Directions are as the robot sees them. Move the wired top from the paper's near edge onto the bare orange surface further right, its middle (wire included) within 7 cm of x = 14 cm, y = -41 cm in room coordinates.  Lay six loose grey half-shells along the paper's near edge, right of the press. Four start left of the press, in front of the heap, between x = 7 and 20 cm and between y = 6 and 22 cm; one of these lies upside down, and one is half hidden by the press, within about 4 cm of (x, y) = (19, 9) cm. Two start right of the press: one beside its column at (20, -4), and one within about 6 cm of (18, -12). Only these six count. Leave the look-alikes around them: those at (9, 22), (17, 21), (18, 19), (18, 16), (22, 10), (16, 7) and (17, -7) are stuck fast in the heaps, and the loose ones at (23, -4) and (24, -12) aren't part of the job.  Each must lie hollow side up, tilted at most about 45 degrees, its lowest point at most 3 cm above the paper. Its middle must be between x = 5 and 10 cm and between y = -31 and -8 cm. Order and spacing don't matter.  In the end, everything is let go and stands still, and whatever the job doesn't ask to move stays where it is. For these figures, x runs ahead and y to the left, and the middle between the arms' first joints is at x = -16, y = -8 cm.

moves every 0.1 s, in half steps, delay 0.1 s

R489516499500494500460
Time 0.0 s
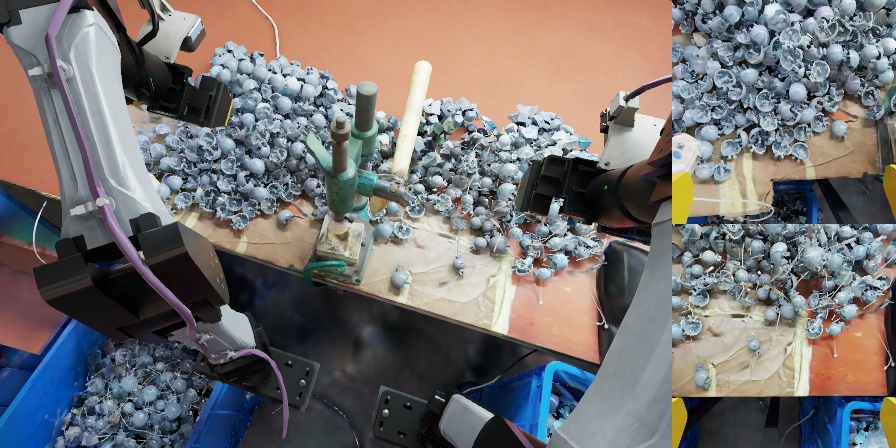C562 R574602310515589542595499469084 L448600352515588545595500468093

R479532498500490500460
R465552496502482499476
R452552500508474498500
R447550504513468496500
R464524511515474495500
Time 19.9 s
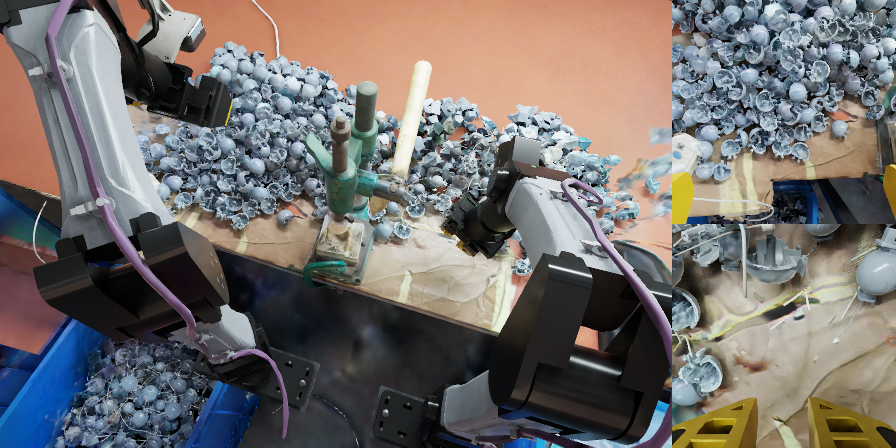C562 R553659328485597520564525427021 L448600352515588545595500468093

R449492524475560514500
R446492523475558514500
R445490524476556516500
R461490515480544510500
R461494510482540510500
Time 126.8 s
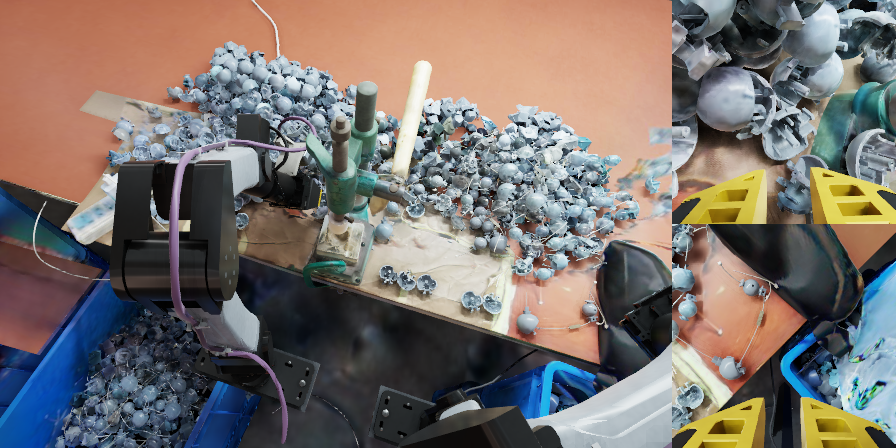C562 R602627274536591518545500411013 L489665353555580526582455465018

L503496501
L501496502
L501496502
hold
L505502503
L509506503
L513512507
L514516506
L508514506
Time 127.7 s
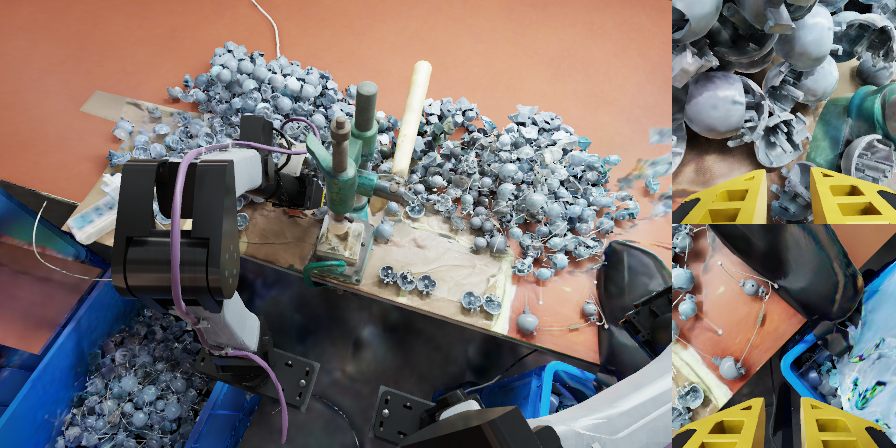C562 R602627274536591518545500411013 L491667353556579526581455464018

L506512506
L506512506
L506510506
L506512505
L502512508
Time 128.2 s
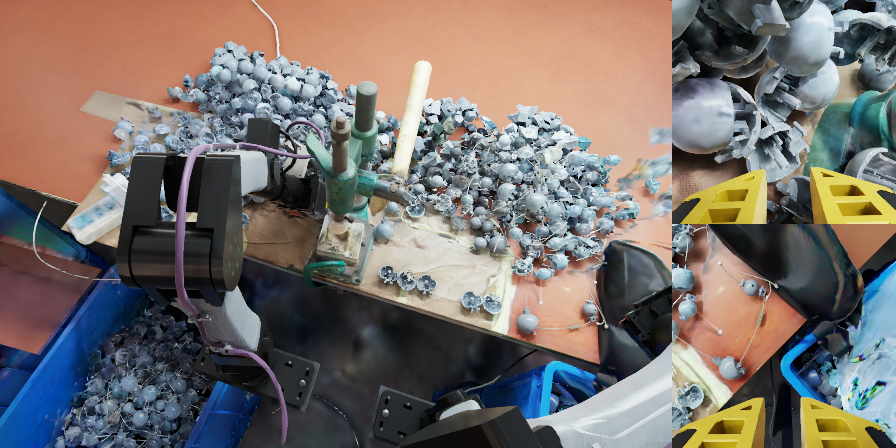C562 R602627274536591518545500411013 L493668354556579526581454464018

L502512508
L502514506
L501510504
L499508503
L499506503
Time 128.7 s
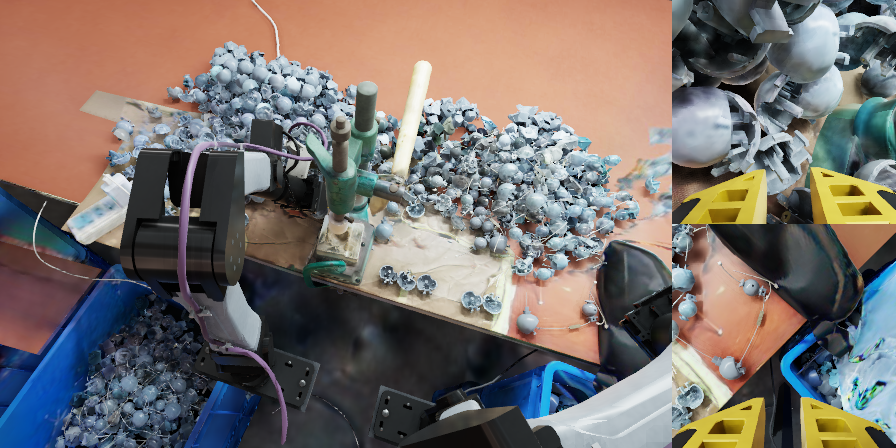C562 R602627274536591518545500411013 L494670354556578526581454464018

L499506503
L498506501
L498506501
L498506501
L498506501
L498506501
L498504501
L500504500
L500504500
L500504500
L500504500
L500504500
L500504500499500503495
L500504500499500503495
L498502501499500503494
L496502501498498501495
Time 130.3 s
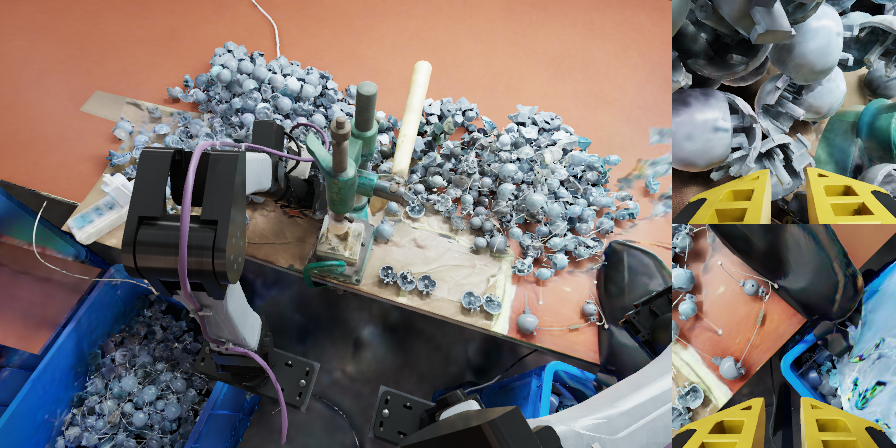C562 R602627274536591518545500411013 L494670355556579526581454464012

L496502499498498501495
L496500499498498501495
L496500499499498503495
L496500499499498503495
L496500499499498503495
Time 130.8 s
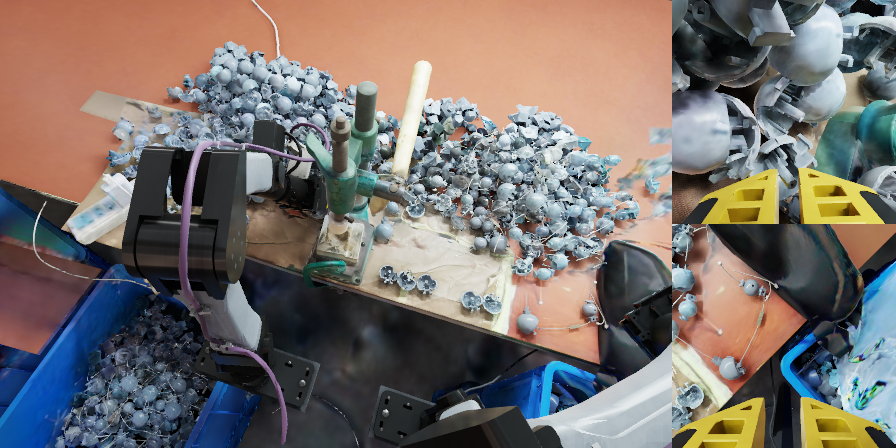C562 R602627274536591518545500411013 L494670355556579526581454464006

L494500500499500503495
L494500500499500503507
L496500499
L496500499
L494500500
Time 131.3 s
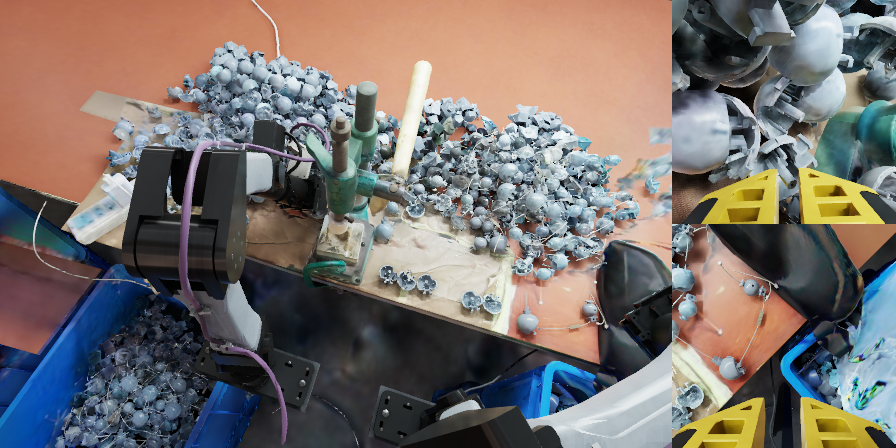C562 R602627274536591518545500411013 L494670355555579526582454465006

L494500500
L496500499
L496500499
L494500500
L494500500
L496500499
L496500499
L494500500
L494500500
L496500499
L496500499
L494500500
L494500500
L494500500
L496500499
L496500499
L496500499
L496500499
L496500499
L496500499
L496500499
L496492499
L496482501
L493466504
L493452504
L489438506
L487426506508500498500
L474424485509490503500
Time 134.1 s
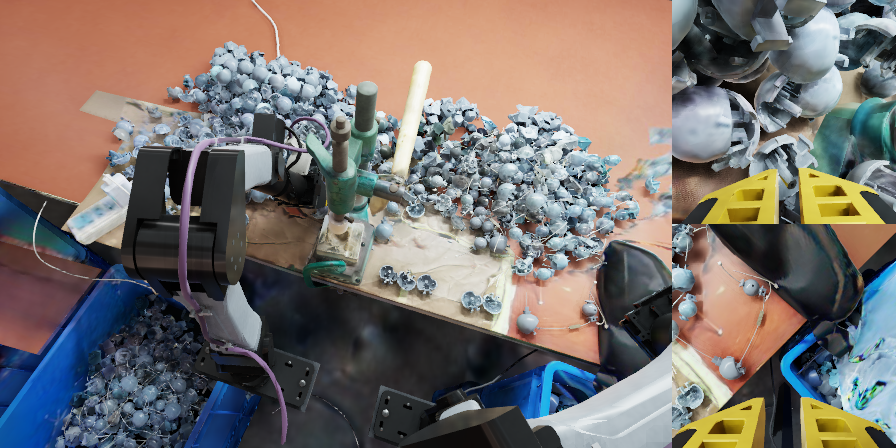C562 R602627274536591518545500411013 L494667354554581522582454467006

L458430465511478507500
L445442444511466513500
L439464427505460515500
L447480439502464512500
L450484440500462513500
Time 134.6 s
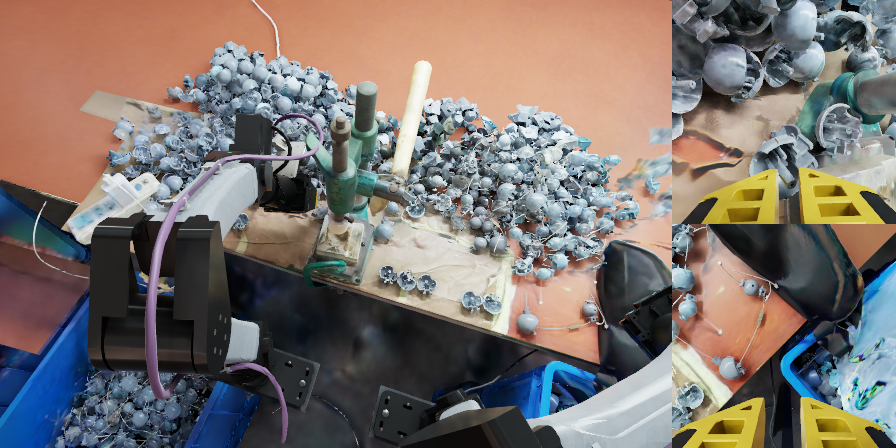C562 R602627274536591518545500411013 L486657344543583534590463476006

L449484438500458513500
L457486444501464510500
L469488436499466509500
L481494426494468506500
L488498435493472504500
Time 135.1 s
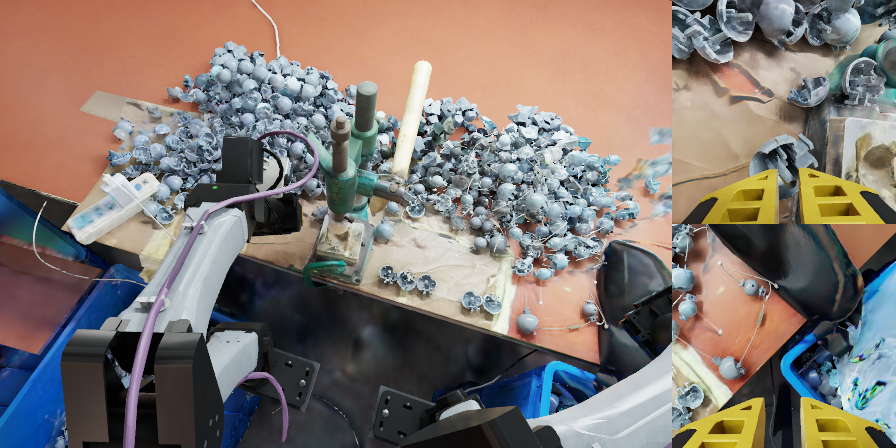C562 R602627274536591518545500411013 L480654332528586542596471495006

L506500431492478500500
L516506426487480500500
L520508424487482498500
L524508423486482496500
L527512425486480494500
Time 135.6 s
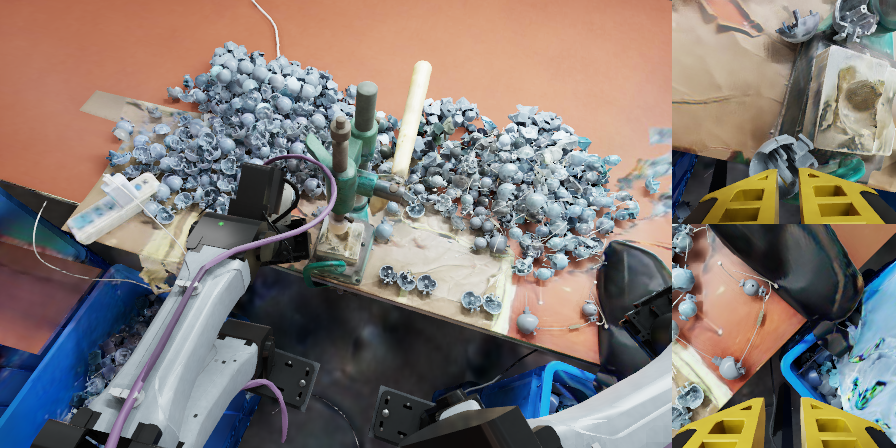C562 R602627274536591518545500411013 L485653320526589538596471501006

L533516418483482493500
L519512442487482493500
L522510449488478495500
L531512451490478495500
L543512443489482493500
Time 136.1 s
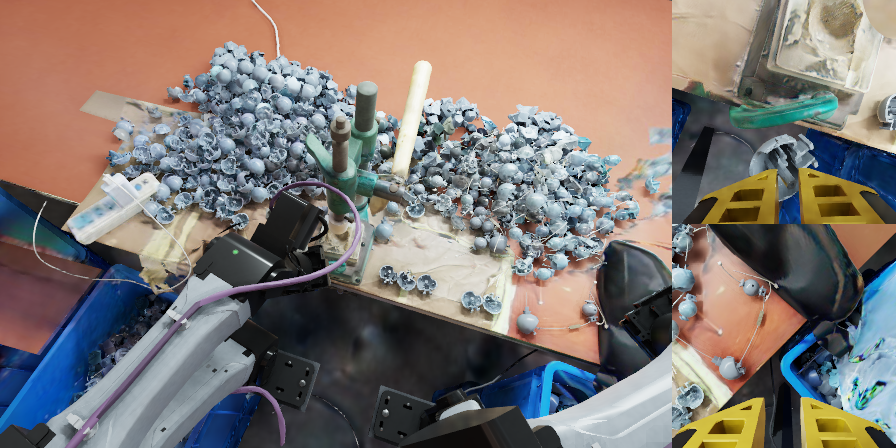C562 R602627274536591518545500411013 L493655306528592529595470504006

L550510453493476490500
L556508466495472491500
L557506480499472490500
L569502499503470489500
L584492515510470484500
